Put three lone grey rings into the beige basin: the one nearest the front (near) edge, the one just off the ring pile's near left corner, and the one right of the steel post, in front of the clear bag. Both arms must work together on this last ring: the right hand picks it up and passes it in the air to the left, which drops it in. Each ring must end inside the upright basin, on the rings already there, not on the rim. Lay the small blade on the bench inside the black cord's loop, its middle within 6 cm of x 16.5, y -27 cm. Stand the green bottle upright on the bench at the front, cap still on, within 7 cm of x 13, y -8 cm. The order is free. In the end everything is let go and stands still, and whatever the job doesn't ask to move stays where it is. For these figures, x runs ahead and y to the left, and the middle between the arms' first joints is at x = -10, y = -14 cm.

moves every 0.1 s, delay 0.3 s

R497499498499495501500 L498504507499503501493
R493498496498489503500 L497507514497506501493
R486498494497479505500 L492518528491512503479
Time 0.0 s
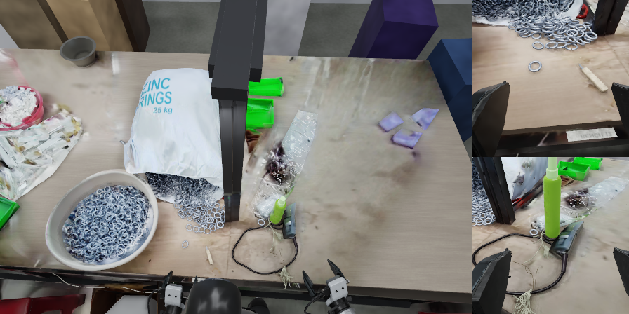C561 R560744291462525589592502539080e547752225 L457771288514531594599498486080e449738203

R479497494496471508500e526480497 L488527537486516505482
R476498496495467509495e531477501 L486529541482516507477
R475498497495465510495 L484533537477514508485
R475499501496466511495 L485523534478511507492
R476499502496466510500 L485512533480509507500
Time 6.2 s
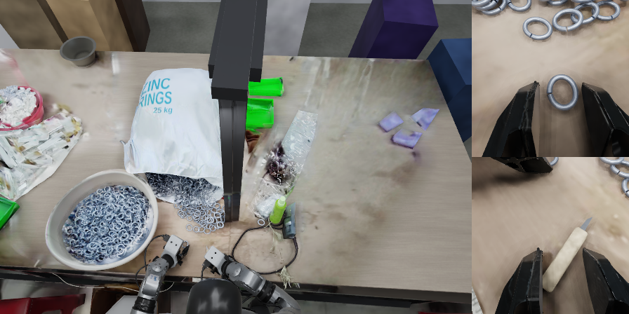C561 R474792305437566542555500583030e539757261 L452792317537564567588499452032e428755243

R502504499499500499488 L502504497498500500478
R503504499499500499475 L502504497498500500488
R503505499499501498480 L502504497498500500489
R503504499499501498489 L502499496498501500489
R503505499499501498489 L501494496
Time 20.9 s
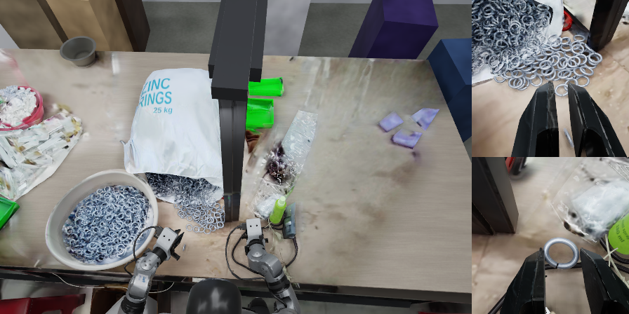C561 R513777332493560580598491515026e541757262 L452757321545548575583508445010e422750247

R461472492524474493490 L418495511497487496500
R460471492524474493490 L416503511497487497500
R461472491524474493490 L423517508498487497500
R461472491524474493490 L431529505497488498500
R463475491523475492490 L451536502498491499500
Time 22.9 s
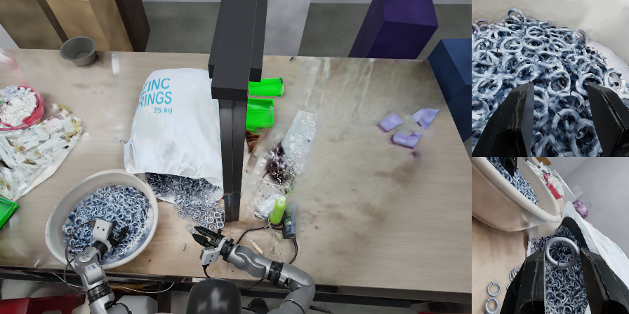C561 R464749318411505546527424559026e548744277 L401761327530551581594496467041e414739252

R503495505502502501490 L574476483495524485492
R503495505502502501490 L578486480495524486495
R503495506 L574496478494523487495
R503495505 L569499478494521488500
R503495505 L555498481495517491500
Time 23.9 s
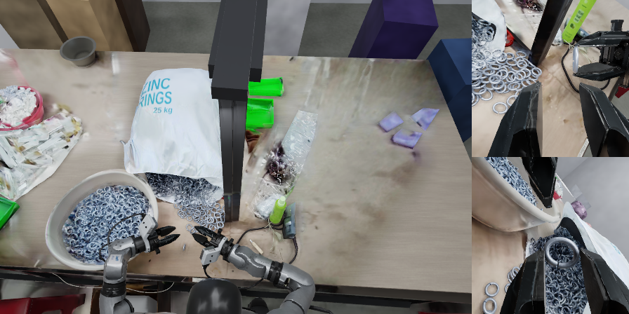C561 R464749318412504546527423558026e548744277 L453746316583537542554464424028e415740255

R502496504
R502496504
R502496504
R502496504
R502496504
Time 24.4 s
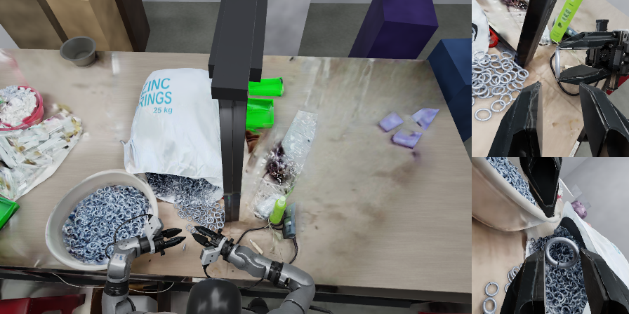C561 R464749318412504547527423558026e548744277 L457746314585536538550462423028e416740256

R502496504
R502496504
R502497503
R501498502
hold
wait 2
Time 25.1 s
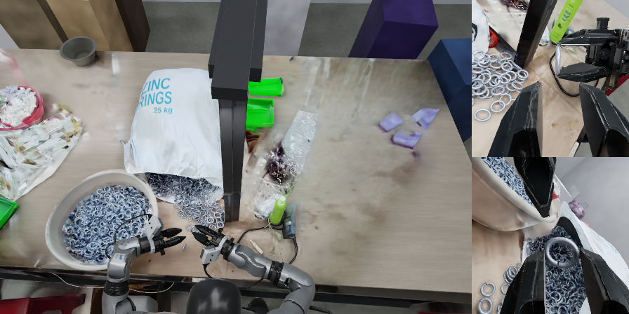C561 R465748319412503547528423557026e548744277 L457746314585536538550461423028e416741257

L506500504
L512499507
L516501509
L517504508
L515506505
L512506503
L507504501500500501492
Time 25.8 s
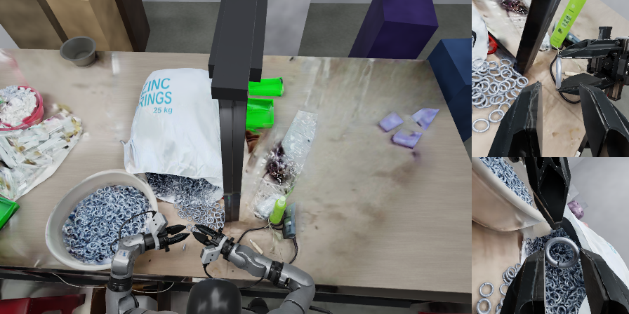C561 R465748319412503548528423557026e548744277 L461746317586535538550461423028e418742260

L504502500500500501492
L501501500500500501495
hold
hold
hold
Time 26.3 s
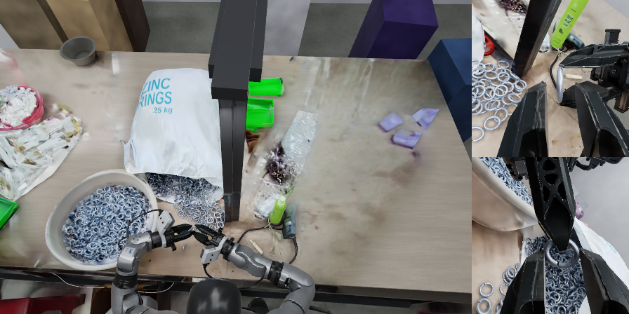C561 R465748319412503548528423557026e548744277 L465747319585536538551461423021e420743262

L501499500501501500480
L501499500501501500480
L500500500501500500492
hold
hold
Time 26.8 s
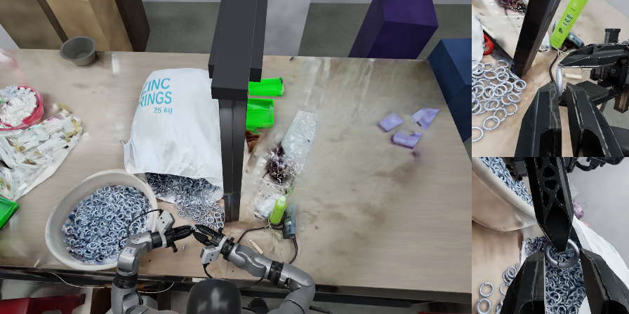C561 R465748319412503548528423557026e548744277 L465748319585536538551461423005e420743262

hold
hold
hold
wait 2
R500501500500500500518
R500501501500500500518
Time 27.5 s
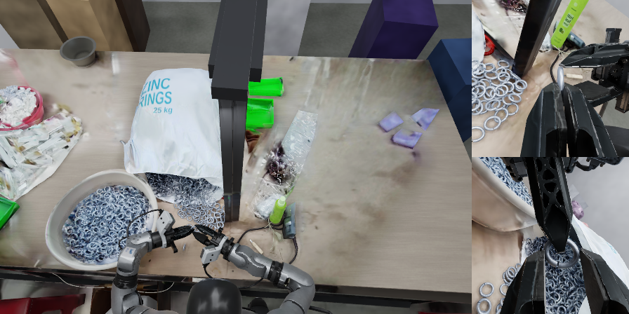C561 R465748319412503548528423557026e548744277 L465748319585536538551461423003e420743262

R500500500500500500513
hold
hold
R499499498
R499499498
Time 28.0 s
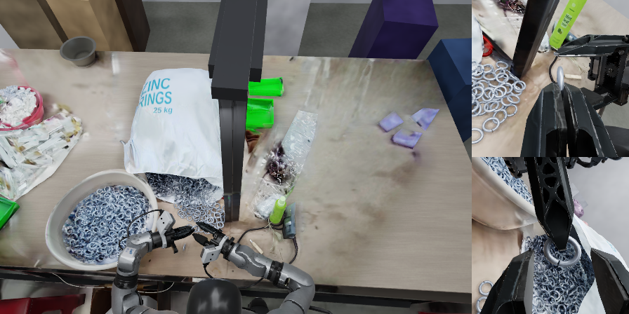C561 R465748319413503548528423557043e548744277 L465747318585536538550461423003e420743262

R499499498
R499499498
R505499496498500502500 L493498499498498499497
R512500493496502503500 L485496498496495499497
R530503495491505506507 L465494502492488497497
R542506497487507509507 L449494508490482495497
R558511505483509513511 L434496518487476493497
R563510509482510516508 L427499525486473492497
R569510510482512517511e523494463 L424506524484470493497
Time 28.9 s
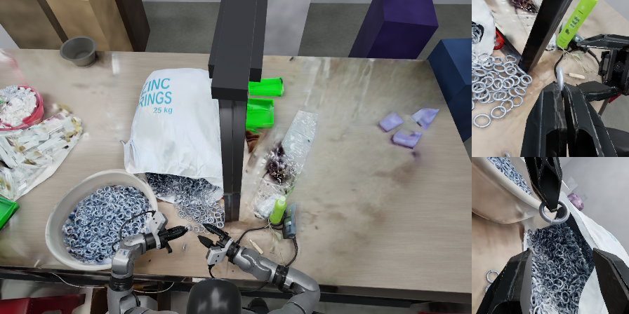C561 R472751318415504553533427560048e553744272 L457747319582537544557456430003e418741260

R573511508482514517507e519493463 L425511521484468494497
R574509504483515516511 L429518515483468494497
R577507503484516515508 L429522512483467495497
R577508502484517515511 L435530509483469496497
R577508503484517516507 L442537507483470496497
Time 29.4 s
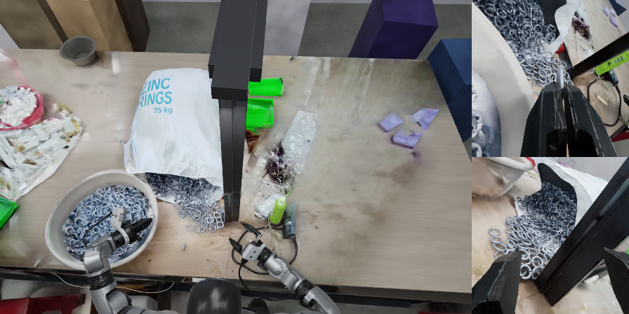C561 R502759321425506566557455569065e564741257 L426748328562541567573438470003e414734261

R572507506485516514506e505493483 L455538505486475498497
R567507508487515512500e502496488 L467538502487480499497
R554506510489513509500 L481529501491487500497
R546506510490511507500 L487521500493491501497
R533505507492508505500 L494511500496496501497
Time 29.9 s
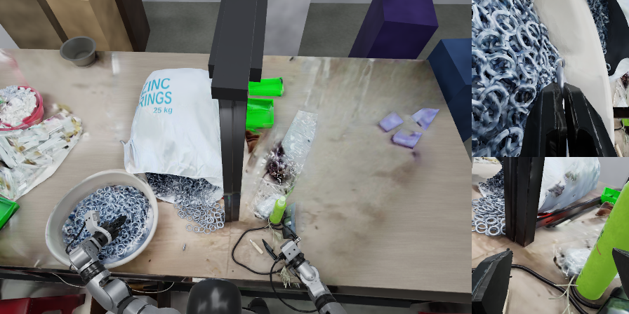C561 R533764322440512579578486561078e569735247 L402760332533553578571431516003e415729267

R524503506495506503500 L497503501
R514501503498503501500 L499502500499500502519
R509501501 L500501499499501502519
R506500500 L500498501500501502513
R505499500 L502498501
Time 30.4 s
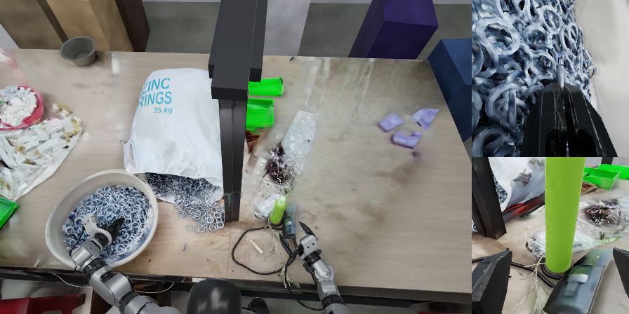C561 R546765326449516584586500552079e570735247 L398766332525558577567432529005e417728270

R505499500 L505493502503504504500
R505499500 L510487503506506506500
R505500500 L521474507514512512500
R505500500 L530462510520516516500
R505500500 L537458509524519520500
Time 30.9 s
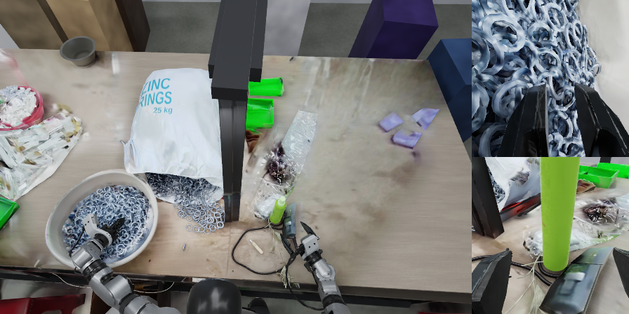C561 R547766326449516585586500552079e570735247 L398767332524559577569434528021e416730268

R504499500 L539454509526519522500
R504499500 L541457507527519523505e500512480
R504499500 L542460505526519523505e499508482
R504499500 L552468500520516520500
R504500500 L560477496513513518500
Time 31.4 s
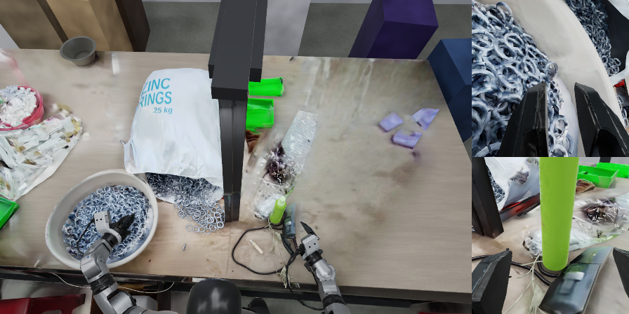C561 R547766326449516585586500551079e570735247 L410756334530544585587451495022e417740259

R504500500 L567499486504507515500
R503499500 L568520478497502514500
R503499500 L563541470493499514505
R502499500 L558552466492500515505
R502499500 L543555465493499514500
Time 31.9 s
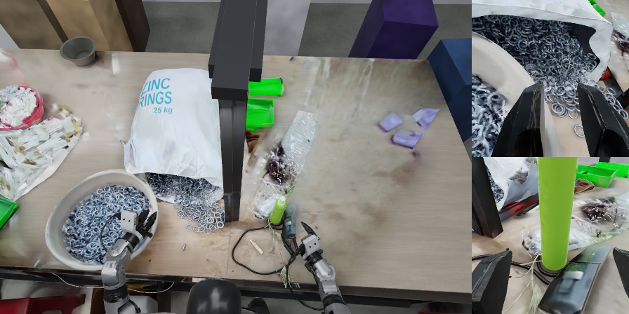C561 R548766326449517585586500551079e570735247 L433748332534536587594479472025e420747253

R503499500 L533552468495499514500
R502499500 L517542474497500511500
R502499500 L508535479498501508500
R503499500 L502523486499501505500
R502499500 L501515491500501504500
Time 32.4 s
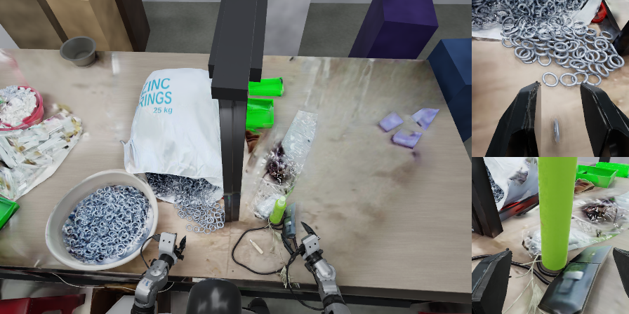C561 R548766326449517585586500551079e570735247 L452771318523552582597492477030e430757242

R502499500 L502507495
R503499500 L503503497
R502499500 L504501498
R502499500 L504501498
R502499500 L504501498
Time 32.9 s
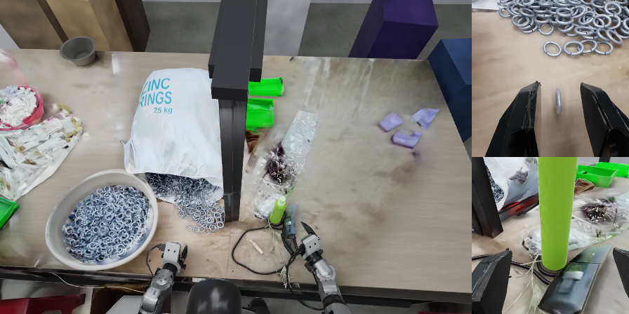C561 R548766326449517585586500551079e570735247 L451779313518555581598499478030e431756234

R502499500 L504501498
R502499500 L504501498
R502499500 L504501498
R502499500 L503501498
R502499500 L502500498
R502499500 L502499499
hold
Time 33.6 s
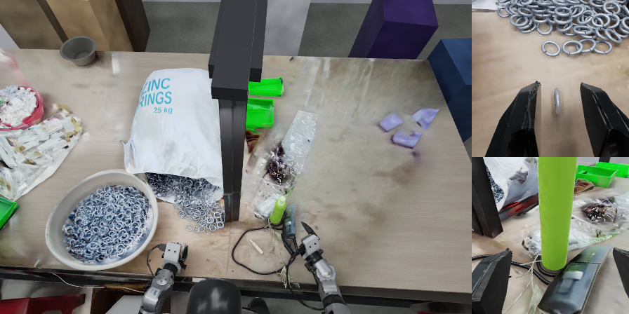C561 R548766326450516585586500551079e570735247 L452780313519555581597499478030e431756234

hold
hold
hold
hold
hold
hold
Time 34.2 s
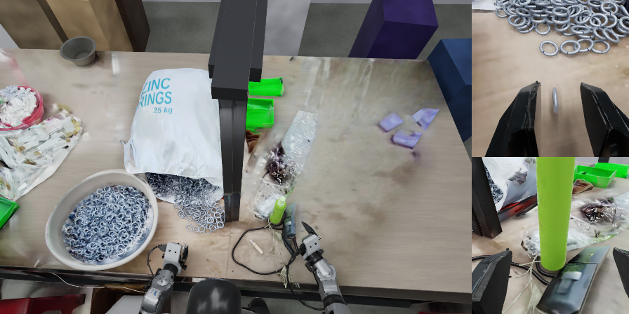C561 R548766326450516585586500551079e570734247 L452779313519555581597499477030e431756234

R496501505 L500506501
R492502511 L499511503500498499500
R483504524 L497518505500497500500
R476509531 L497522505500496500500
R476510532 L497520504
R479511528497500499500 L499516503
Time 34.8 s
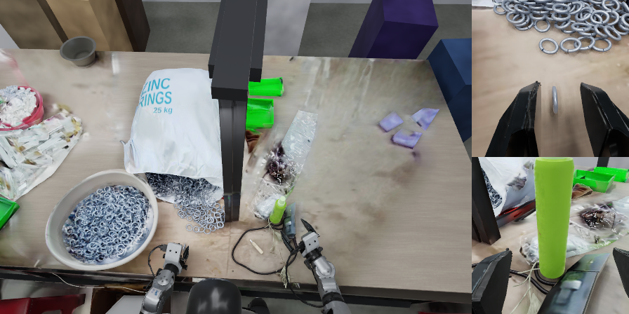C561 R547764329450514585586500551079e569735249 L452782313519555581598499478030e431756233

R483508525497500498491 L499511502
R483507523497499498491 L500509502
R487505517498499498492 L500505501500500500493
R490505513 L500503501500500500493
R494505506499500499478 L500500502501500500483
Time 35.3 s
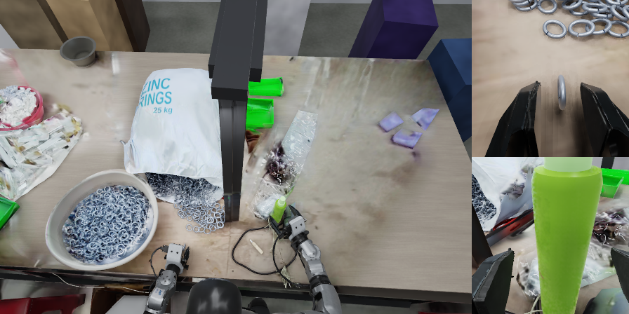C561 R537765342450514585586501550073e564740259 L451789314516556581598499481030e433757233

R495503503499499499480 L500499502501500500487
R496502501500499499489 L501499502501500500493
R496501501
R496500501
R495499501
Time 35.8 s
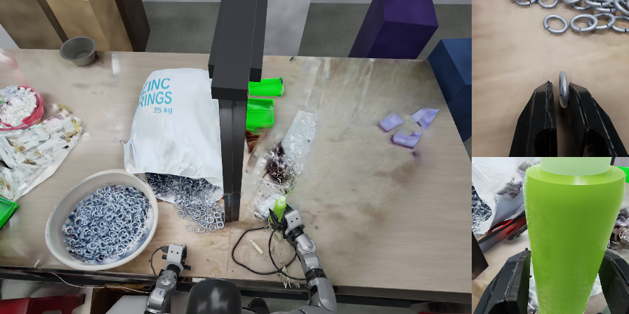C561 R535766346451516586587501550048e562741263 L451790314516556581598499481011e433757233

R495499501500498499482 L500499501501500499489
R495500501500498499482 L500499501500500500489
R495499501500498499490
R495499501501499499490
R496499501501499499490
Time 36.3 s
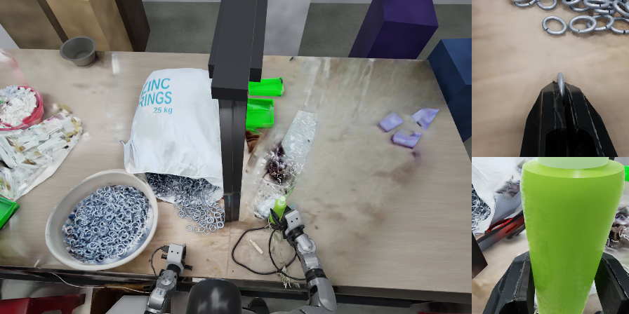C561 R535767346451517586587501549041e562741263 L452790314517556581598499481003e434757233

R496500501
R496500501
R496497500 L499495500
R496493500 L499489499
R497484498 L498479498
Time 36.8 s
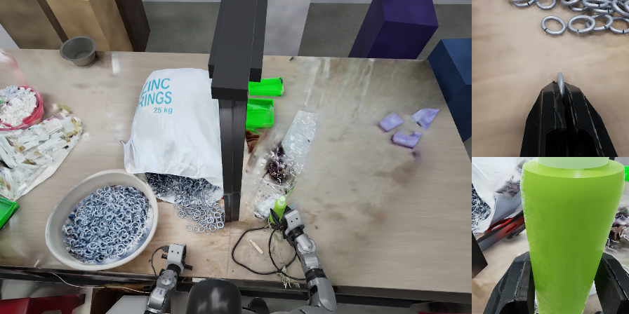C561 R535767346451516586587501550040e562741263 L452790314517556581598499480003e433757233

R498475498 L498472497
R498473499 L498475496
R496476501502499502490 L499482497
R496484502 L499491498
R497489502e499502499 L499497499
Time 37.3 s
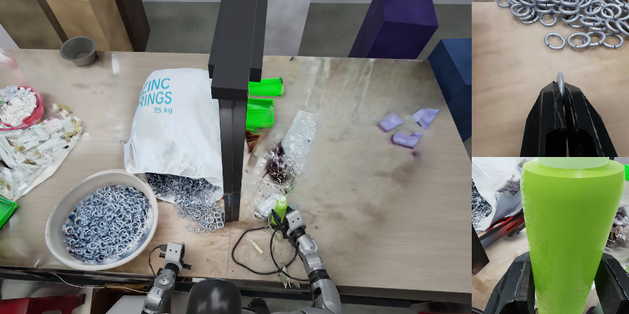C561 R536764345451519585587500550040e564739262 L451783314516555582598500480003e432757234

R497492503e498504500
R497491503503499500490
R496492503503498500490
R496492503503498500490
R496492503503499500490
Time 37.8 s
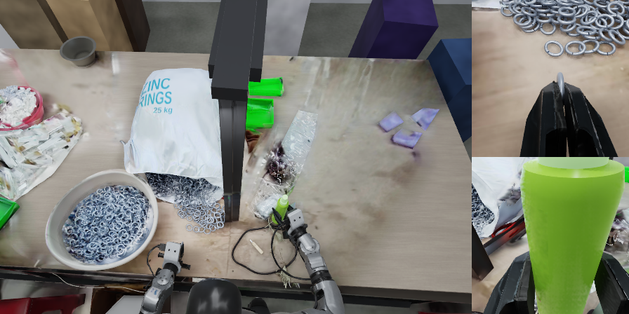C561 R537761345451519585587502549040e566737261 L451780313517556581598499480003e432757234

R497492503503499500490
R497492503503499500490
R497492503503499500490
R497492503503499500490
R497492503503499500490
R497492503503499500490
R497492503503499500490
R497492503503499500490
R497493503503500500490
R498495502
R498497501
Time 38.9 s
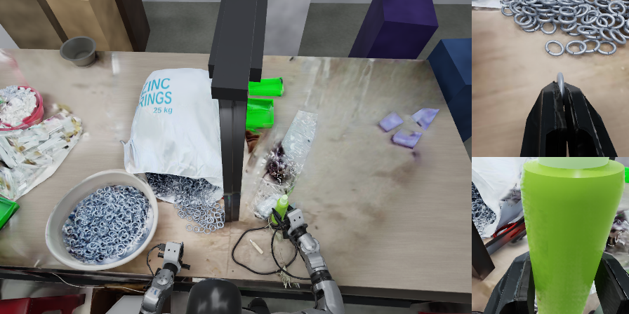C561 R536760345450519585587502550040e566737261 L451780313517556581598500480003e432756234

R498497501
R498498501
R498498501
R498498501
R499498501
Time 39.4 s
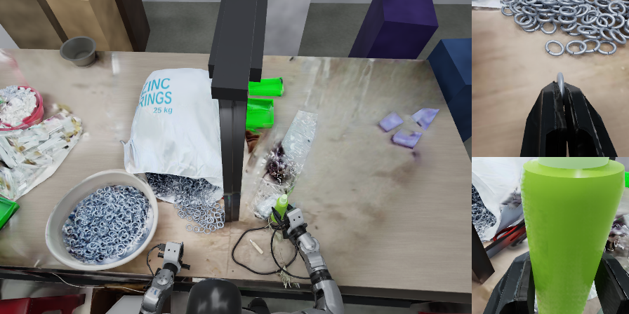C561 R536759345450517585586501550040e565738261 L451780313516556581598500480003e431756234

R499498500
R499498500
R493498498 L498492501501501498497
R488499495 L495485502503502497497
R474502488500498499490 L488465503505505493497
R462506483499496499490 L482450505507507491497
R448509477499493499490 L472435507509508488497
R443509474500491500490 L467429509510509486497
R433509466500489500490 L457434511506503483497
R427508459500488499490 L450441513500497481497
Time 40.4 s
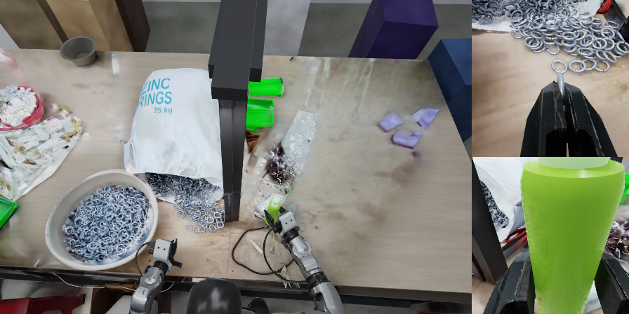C561 R527759341449516584586500552040e565739259 L446768315526549583596494474003e426753235

R423506454500486499490e482523495 L444467513491489478497e479471521
R422505452499486499490e477526496 L440489513485484476497e483471519
R430504456500487499490 L442514513481480475497
R437502459500488498490 L445526514481479475497
R448503465500490499490 L451536511480480477497
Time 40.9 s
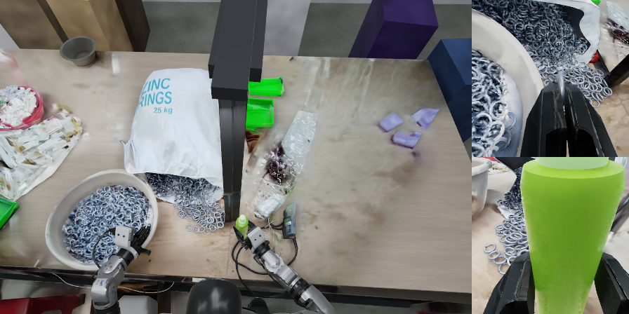C561 R498762326436516575577501564040e560745259 L426745320535541585593471476003e416742244

R455504468500491499490 L454539509480482478497
R471510478500494499490 L461535506483484482497
R482514484500496500490 L467533502485487485497
R490515490 L478524500490491491497
R492513491 L484518498492493495497
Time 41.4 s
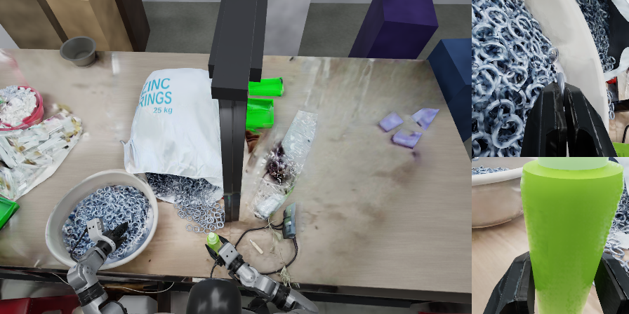C561 R476763313427517567568500574040e551753259 L405756326528552581578439512003e413734253

R492507492 L492511497495496498497
R493506492 L496501500
R494506491498498499490 L498497500501500500519
R494506491498498499490 L499496501501500500519
R494506491498498499490 L499495502501500500514
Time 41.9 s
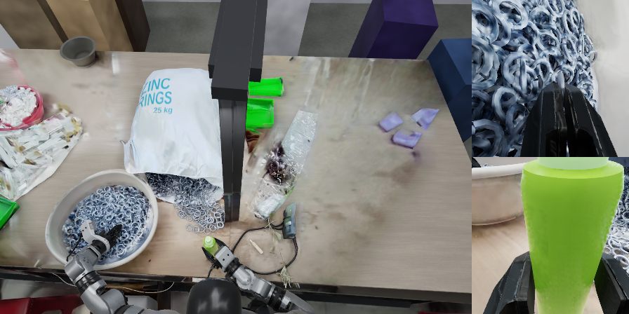C561 R474766312427515567567499574040e549754258 L398765326525559576568433529003e413730261

R494506490497498499490 L499496501
R494506491497498499490 L498496501
R494506490497498499490 L499495501
R494506491497497499490 L499495501
R494506491498497499540 L499495502
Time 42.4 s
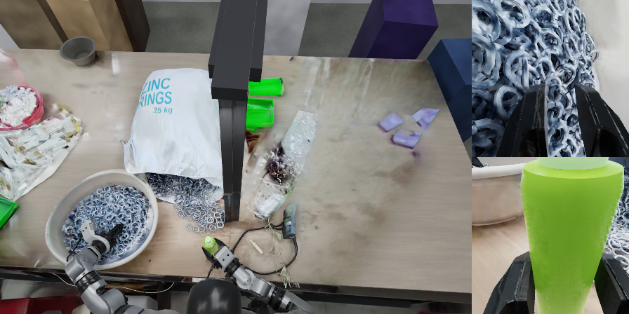C561 R474766312427515567567499574040e549754258 L398766326526559576568433529022e413730261

R494506491498497499540e497503494 L499495502
R494505491498498500528e496503494 L504491503502504502500
R495505492498499500508 L508487505503507505500
R500504488 L520478510505516511500
R506503484 L528470513506523515500
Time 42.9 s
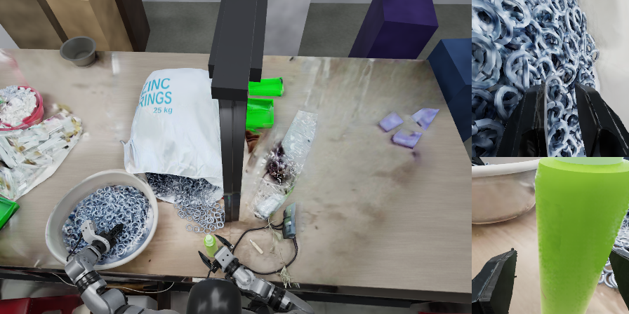C561 R474767312427515566567499574075e549754258 L398766326526559576568433529022e413730261

R518498474 L535468515506528519505
R526494467 L537469515506530520505
R526490466499497502500 L540474514505530521500
R521489469500497502500 L540476513505530521500
R513492477499498502500 L544482512504528521500
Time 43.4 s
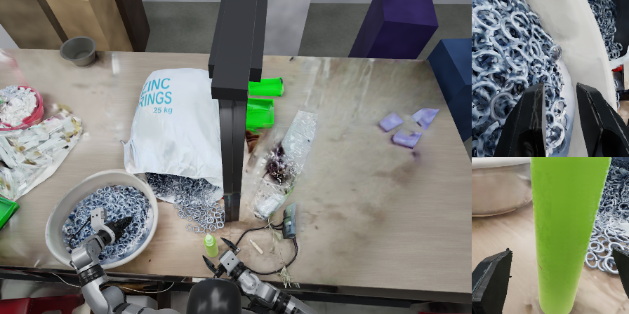C561 R480768308428517567568498573079e553753253 L409756331537560571584446501025e413726263

R506494482499498502500 L546486512503527521500
R500497488499498502500 L556502510499525520507
R498501490e499501491 L562516508495523521507
R496502492498498501500e497503492 L555540500493521522507
R496503492497499501500 L546553496493521523500
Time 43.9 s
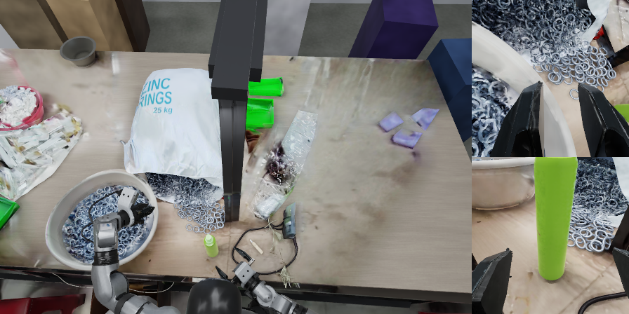C561 R490765300427516566567498574079e562745245 L430747338548568556587473458028e416721272

R495504492497499500500 L530559493495519521500
R495504492497499501500 L523558493496519519500
R495504492497498500500 L507548493498515516500
R496504492497498501500 L499538495499513513500
R496505492497499500500 L493524498500508509500
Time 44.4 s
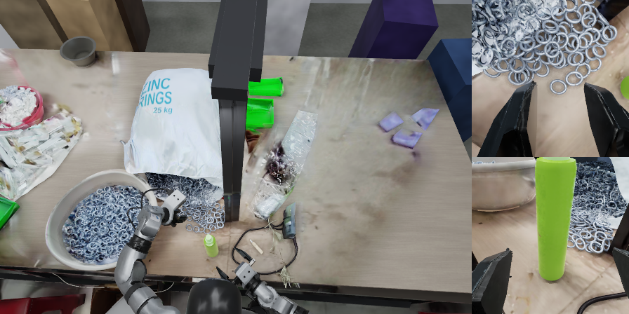C561 R490764299427515566567498574079e562745244 L453768336541586529572490431036e425727282

R496504492497499500500 L493514501501506506500
R496505492497499500500 L496503503502502503500
R496505492497499501500 L498498505
R496505492497499501500 L499495506
R496505492497499500500 L499494507
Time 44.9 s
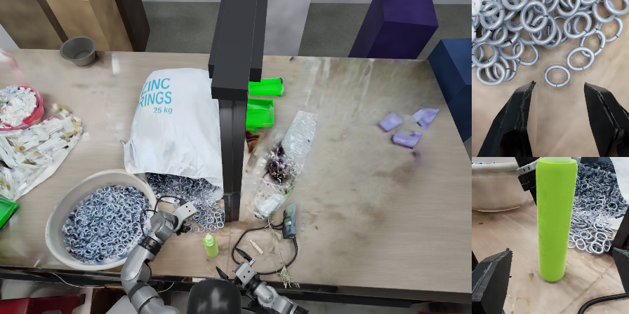C561 R490764299426515566567498575079e562746244 L453783332531593520560496420036e427731282

R496506492497499500500 L499494507
R496506492497499500500 L499494507
R496505492497499500500 L499494507
R496505492496499500500 L499493507
R496505492496499500500 L500494506
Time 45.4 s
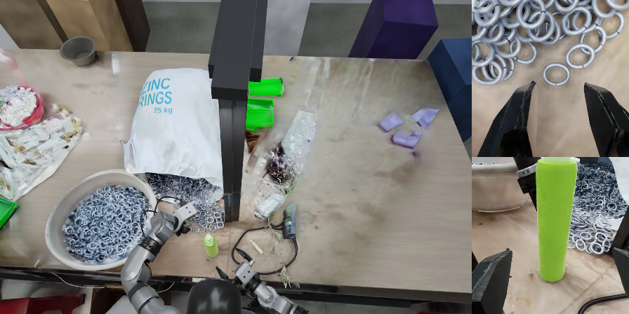C561 R490764299426515566567497575079e562746244 L453784331531593519560496420036e427732282

R496505491496498501500 L500494506
R496505492497498501500 L500493506
R496505492497499501500 L500493506
R497506493496499500500 L500494506
R496505492496499500500 L500494506
